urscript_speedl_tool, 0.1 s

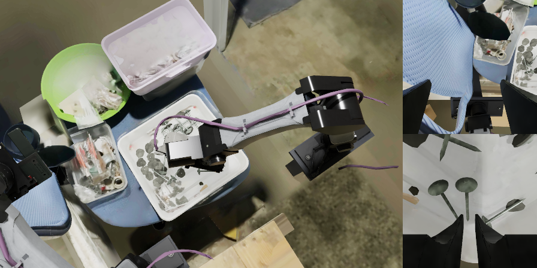R 36 991 166, -10 99 4, 20 -2 98, 14. L -343 706 84, -25 89 38, 83 -1 56, 87. Camera 1022, 0 97 24, 100 0 0

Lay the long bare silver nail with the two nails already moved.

speedl(in_tool([0.111, -0.012, -0.078, -0.06, -0.06, 0.45]), a=5) # right
rq_move(213) # right
speedl(in_tool([0.000, 0.000, 0.000, 0.00, 0.00, 0.00]), a=5) # left
rq_move(0) # left
